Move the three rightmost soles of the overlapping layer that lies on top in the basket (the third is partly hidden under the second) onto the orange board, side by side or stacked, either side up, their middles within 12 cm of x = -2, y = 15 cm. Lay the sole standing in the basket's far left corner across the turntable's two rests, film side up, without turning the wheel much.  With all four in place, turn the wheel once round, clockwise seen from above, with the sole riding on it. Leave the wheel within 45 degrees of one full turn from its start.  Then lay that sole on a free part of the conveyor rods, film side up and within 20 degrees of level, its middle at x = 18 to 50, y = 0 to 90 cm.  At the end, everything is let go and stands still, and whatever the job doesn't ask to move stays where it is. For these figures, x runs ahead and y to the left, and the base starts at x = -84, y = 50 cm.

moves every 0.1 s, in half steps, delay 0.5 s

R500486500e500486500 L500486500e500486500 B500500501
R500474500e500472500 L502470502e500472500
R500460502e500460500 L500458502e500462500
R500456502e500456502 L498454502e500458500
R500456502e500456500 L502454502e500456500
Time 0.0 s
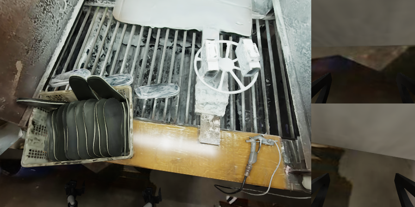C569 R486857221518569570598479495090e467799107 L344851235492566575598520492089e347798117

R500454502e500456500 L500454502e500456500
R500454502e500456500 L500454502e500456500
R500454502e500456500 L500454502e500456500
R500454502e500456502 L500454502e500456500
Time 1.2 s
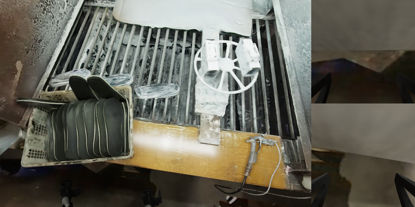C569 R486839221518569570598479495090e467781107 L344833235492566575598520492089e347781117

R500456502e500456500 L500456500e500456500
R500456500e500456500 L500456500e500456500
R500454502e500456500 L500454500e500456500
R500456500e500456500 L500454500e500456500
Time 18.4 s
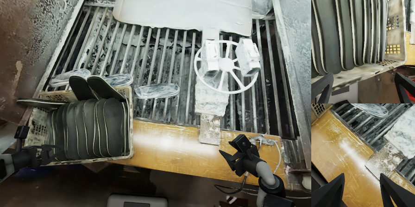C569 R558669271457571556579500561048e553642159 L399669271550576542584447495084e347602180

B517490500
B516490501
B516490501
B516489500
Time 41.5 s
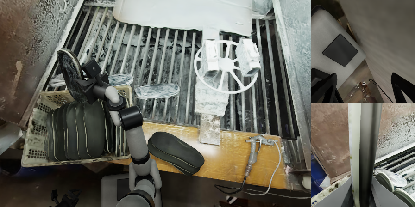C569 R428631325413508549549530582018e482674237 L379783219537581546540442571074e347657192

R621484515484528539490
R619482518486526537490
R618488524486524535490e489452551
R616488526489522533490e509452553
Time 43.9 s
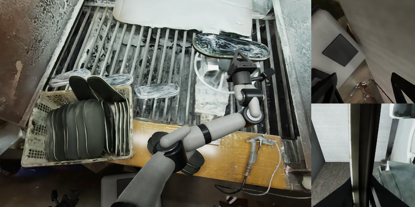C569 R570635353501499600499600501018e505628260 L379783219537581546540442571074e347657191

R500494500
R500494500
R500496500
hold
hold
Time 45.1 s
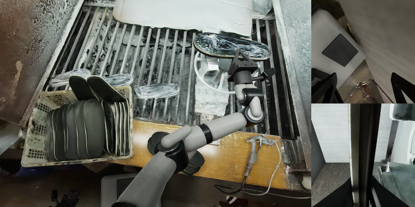C569 R571634353502499600500600501018e505628260 L379783219537581546540442571074e347657191

R502500500502500498540
R502500500500500498540
R502504498498500500528
R502508498498502502508
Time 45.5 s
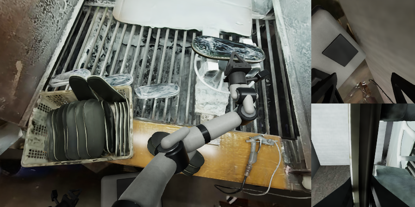C569 R570643356504502600499600498018e506630259 L379783219537581546540442571074e347657191

R500508498
R500506498
R498506500
R500504498
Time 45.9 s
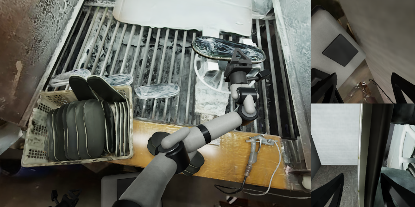C569 R571641356504500600501600500054e506630259 L379783219537581546540442571074e347657191

R500506482
R497506468
R497508437
R491510417
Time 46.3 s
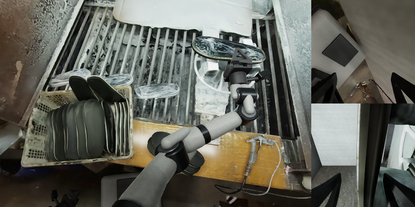C569 R571641356505500600500600500058e505631259 L379783219537581546540442571074e347657191

R492508403498498496495
R488504402499496492495
R487510430489492467487
R490518459482488444491
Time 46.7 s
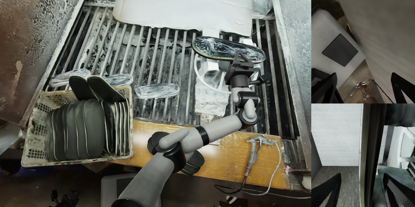C569 R571641351505500600500600500058e503633259 L379783219537581546540442571074e347657191

R486522478481484434487
R497530474481486434492
R503528474479486431488
R501524476479486431493
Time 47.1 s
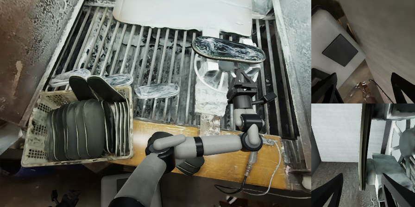C569 R570643332504503600508600497050e498640258 L379783219537581546540442571074e347657191

R501520476479486431488
R498522478479486431492
R494522481477484431488
R494522481477484431493
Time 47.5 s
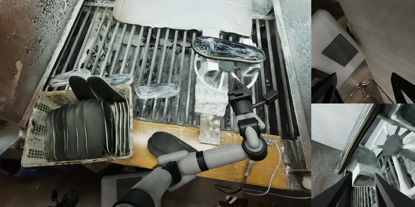C569 R568646327497516599552585488032e504657245 L379783219537581546540442571074e347657191

R492520483479484431488
R490522483477482431492
R489518491484488460500
R492510497493494489500
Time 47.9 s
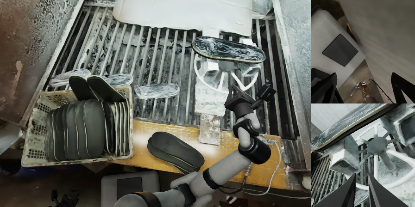C569 R568650324500530595586548485015e516666226 L379783219537581546540442571074e347657191

R494502501
R494500501
R494500501
R496500502
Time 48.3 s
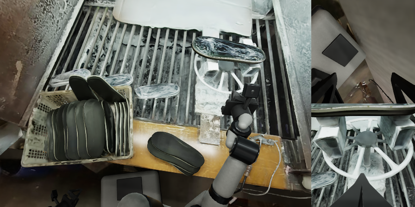C569 R568652320508542590599502490000e526664211 L379783219537581546540442571074e347657192

R496500502
hold
hold
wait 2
R464516540500510500500
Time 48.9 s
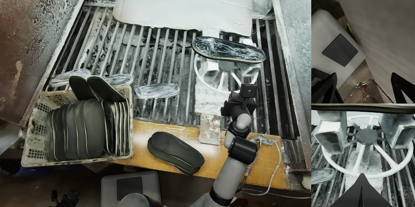C569 R567653320508543590600499491000e526664210 L379783219537581546540442571074e347657192

R429532581502520502500
R417520602504524502500
R446492595504530500500
R471480563504522498500
R482484534504512500500
R499496514500512500500
R494500515500510500500e465504528
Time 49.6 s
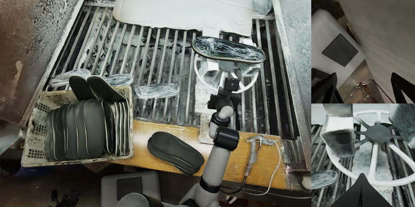C569 R556660331514545588599500484000e522666217 L379783219537581546540442571074e347657192

R490496519500508500500e460504532
R483498524502508502500
R481498530502508502500
R486496533500512500500
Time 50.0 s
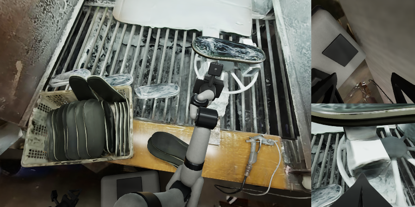C569 R549658343524543587596500473000e513667230 L379783219537581546540442571074e347657191

R490494539500516500500e448486549
R487490545502516500500e438482556
R482492556504516502500
R485492565502518502500
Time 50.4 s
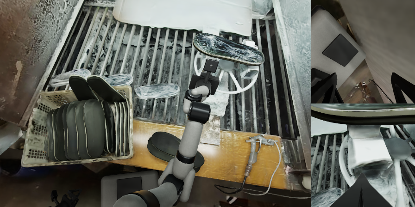C569 R546659347529543586595500468000e507667236 L379783219537581546540442571074e347657191

R495492568500520502500
R502488571502518500500e448426569
R471482545502510498500e439454546
R433480521
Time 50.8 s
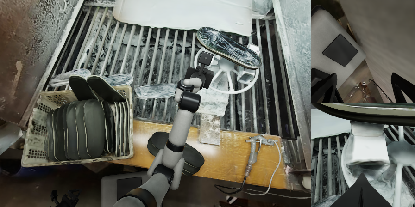C569 R544659355538543582591499459000e498664245 L379783219537581546540442571074e347657191

R426488462502490502500
R444498407500484502500
R490516374498482502500e498594411
R512528371494478501500e522582406
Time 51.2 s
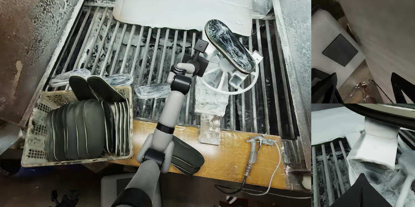C569 R543660368548543577585498448000e490656255 L379783219537581546540442571074e347657191

R544516376496478500500
R567506383498478498500
R584504395498478498500
R589506407498478498500
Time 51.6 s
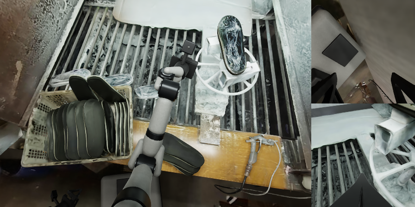C569 R529654359539541582590501456000e484663250 L379783219537581546539442571074e347657191

R601504423498478496500
R605500437498476496500
R619502457498476498500
R624502469498476498500
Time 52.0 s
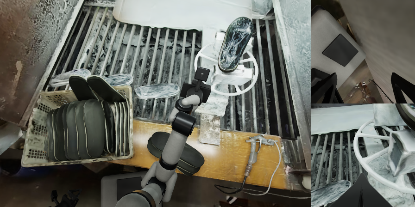C569 R539656335524542587596502473000e495675231 L379783219537581546539442571074e347657191

R602500487498480500500
R581494499498484498500
R538492506500490498500
R514488503
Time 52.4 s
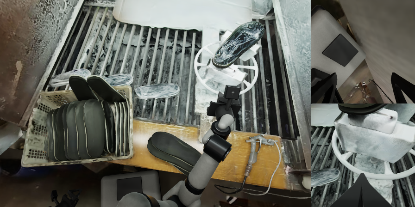C569 R563657319507542591600501492000e513672217 L379783219537581546539442571074e347657191

R498492504
R498494502
R498496502
R498496502
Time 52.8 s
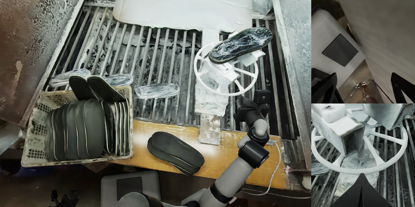C569 R579658317497543590600501503000e523666214 L379783219537581546540442571074e347657191

R498494502
R500494502
hold
hold
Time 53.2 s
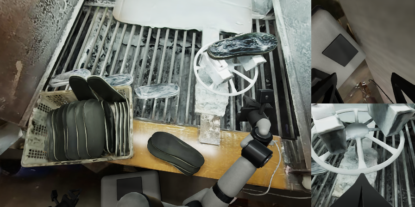C569 R580658317497543590600500503000e524665214 L379783219537581546540442571074e347657191

hold
hold
hold
hold
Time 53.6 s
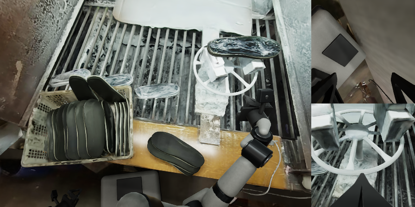C569 R580657317497543590600500503000e524664214 L379783219537581546540442571074e347657191

hold
hold
hold
hold
